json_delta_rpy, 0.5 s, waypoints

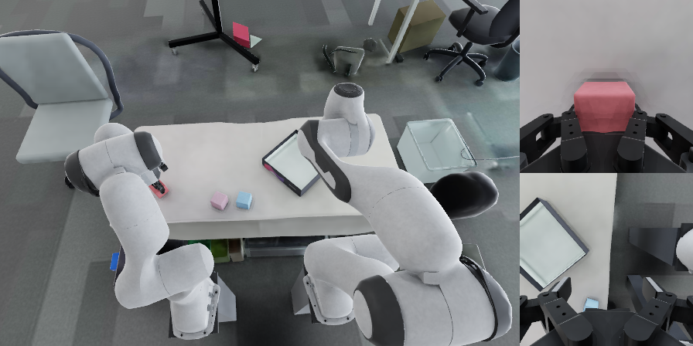R 324 -247 403, -2 1 -100, -100 -1 2, 85. L 488 455 41, 0 -1 -100, -74 -67 1, 47. Camera -162 -6 1209, 51 -2 -86, -8 -100 -2

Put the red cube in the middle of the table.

{"left": {"position": {"x": 15.2, "y": -189.8, "z": 46.0}, "rotation": {"roll": 0.3, "pitch": -0.2, "yaw": 8.9}, "grip": 0.08}}
